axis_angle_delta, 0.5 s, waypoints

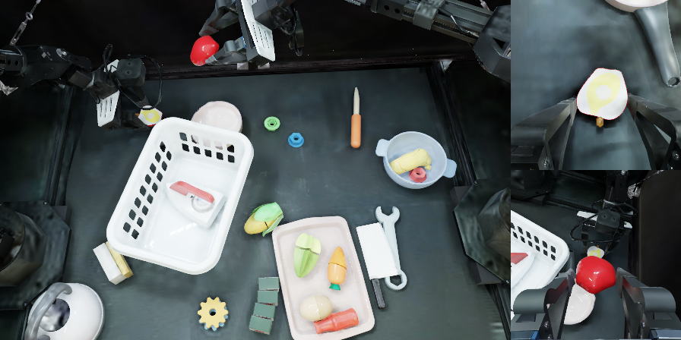R 285 76 245, 0 77 -64, 97 16 19, 46. L 303 245 18, 1 -56 -83, -100 -2 0, 51. Camera -226 4 791, 44 0 -90, -4 -100 -2

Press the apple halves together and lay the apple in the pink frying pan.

right position: -0.6 -0.1 -0.2; rotation: 0.12 0.61 -0.78 3.1; gripper: 3.5
left position: 0.1 -0.5 4.1; rotation: -0.45 -0.85 0.27 5.2; gripper: 4.6
